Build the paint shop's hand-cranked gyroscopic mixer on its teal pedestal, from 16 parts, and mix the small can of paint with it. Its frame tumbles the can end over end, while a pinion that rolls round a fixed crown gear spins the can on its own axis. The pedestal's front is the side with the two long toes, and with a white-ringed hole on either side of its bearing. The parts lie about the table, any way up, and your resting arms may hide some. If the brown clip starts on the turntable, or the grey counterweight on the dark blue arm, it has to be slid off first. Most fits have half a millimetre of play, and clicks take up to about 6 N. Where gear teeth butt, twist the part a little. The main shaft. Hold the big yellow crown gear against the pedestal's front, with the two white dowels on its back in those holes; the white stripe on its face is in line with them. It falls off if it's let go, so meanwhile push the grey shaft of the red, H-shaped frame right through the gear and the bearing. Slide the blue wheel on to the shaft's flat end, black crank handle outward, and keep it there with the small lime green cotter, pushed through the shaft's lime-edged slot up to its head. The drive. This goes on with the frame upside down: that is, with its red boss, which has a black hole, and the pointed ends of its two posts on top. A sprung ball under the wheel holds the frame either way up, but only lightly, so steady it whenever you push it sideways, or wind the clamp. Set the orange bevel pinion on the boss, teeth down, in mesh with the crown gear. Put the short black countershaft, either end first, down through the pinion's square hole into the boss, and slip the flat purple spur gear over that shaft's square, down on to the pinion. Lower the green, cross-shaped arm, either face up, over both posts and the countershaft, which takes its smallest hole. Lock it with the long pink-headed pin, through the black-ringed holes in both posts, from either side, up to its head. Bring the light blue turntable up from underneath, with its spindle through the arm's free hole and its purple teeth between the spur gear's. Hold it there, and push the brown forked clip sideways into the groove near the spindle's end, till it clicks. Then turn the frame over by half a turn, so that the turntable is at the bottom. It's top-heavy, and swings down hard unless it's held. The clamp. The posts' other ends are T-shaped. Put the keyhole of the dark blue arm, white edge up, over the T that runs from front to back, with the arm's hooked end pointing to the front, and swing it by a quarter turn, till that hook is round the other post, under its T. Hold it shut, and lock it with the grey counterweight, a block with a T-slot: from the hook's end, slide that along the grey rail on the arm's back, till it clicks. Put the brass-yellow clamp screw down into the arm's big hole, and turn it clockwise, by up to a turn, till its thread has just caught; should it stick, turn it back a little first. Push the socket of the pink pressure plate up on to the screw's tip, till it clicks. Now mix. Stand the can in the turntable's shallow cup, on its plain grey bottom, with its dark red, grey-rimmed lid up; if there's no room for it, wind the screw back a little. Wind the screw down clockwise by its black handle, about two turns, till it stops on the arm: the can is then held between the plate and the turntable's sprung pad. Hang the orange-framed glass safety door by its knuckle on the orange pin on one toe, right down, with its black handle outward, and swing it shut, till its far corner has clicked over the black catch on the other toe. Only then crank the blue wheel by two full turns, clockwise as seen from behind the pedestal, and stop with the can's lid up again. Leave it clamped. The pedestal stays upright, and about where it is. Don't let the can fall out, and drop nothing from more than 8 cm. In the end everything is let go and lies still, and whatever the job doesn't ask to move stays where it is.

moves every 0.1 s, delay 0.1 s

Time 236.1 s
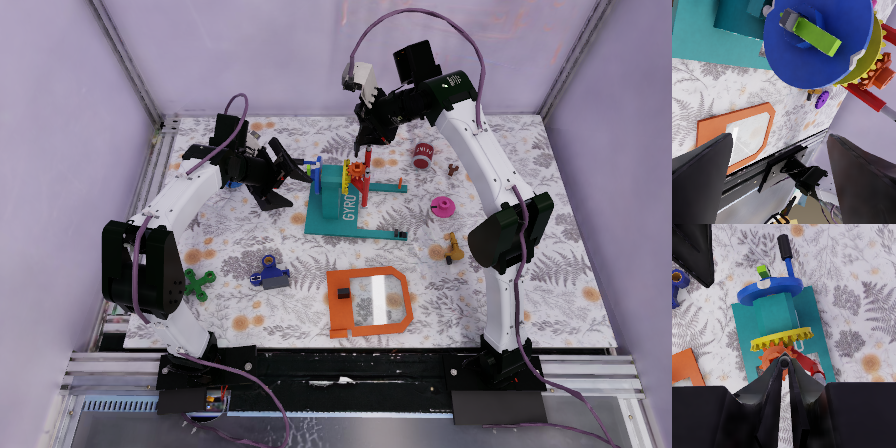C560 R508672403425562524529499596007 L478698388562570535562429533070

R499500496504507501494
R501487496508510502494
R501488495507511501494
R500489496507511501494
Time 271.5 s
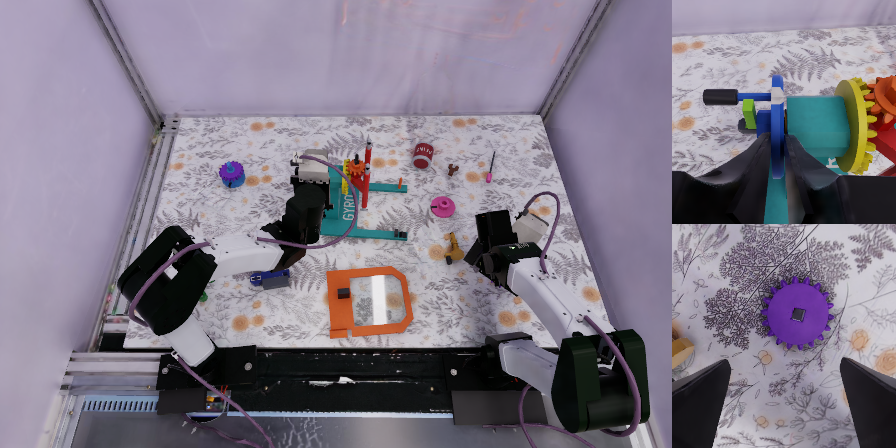C560 R591727353548576543570496429084 L488698399509514599600501491009

R516491499516522486500
R517492498513518487500
R518495495508514489500
R516498493504510490500
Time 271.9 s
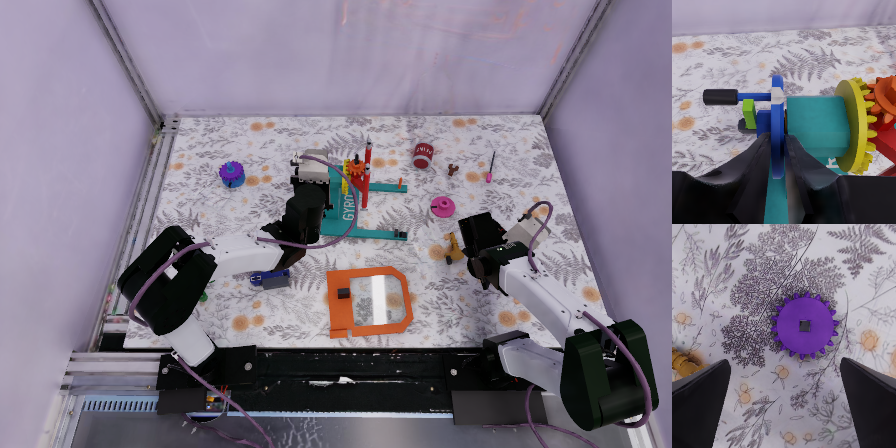C560 R592724355558567546558504419084 L488698399509514599600501491009

R514500492501507491500
R513501492500505491500
R512502492499504491500
R512502491498504492500
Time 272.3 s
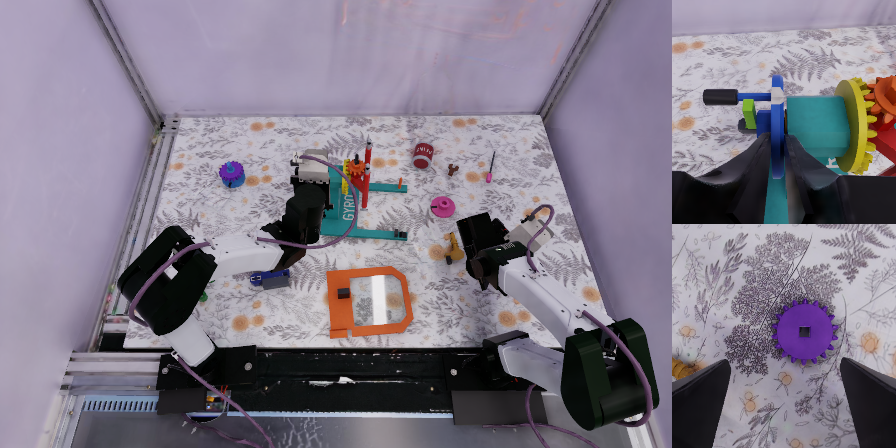C560 R593723355561565545556506417084 L488698399509514599600501491009

R511503491498503492500
R510502492498503494500
R507501495499502495500
R504500498
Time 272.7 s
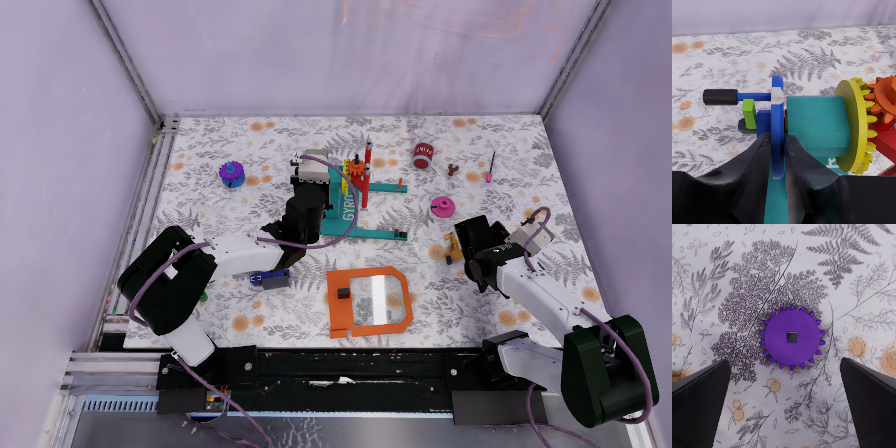C560 R595724353566562543554501416084 L488698399509514599600501491009

hold
hold
hold
hold
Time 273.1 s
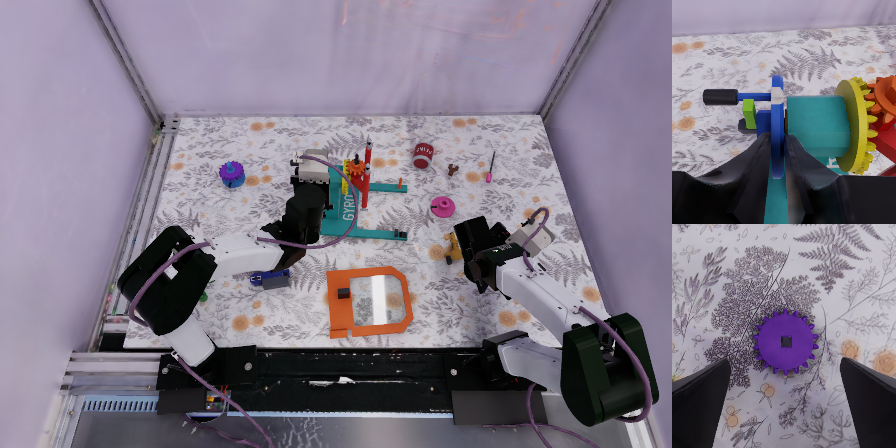C560 R596724353567561542553500415084 L488698399509514599600501491009

hold
R501507502
R504515503
R506522505
R506523508
R505519512502499503500
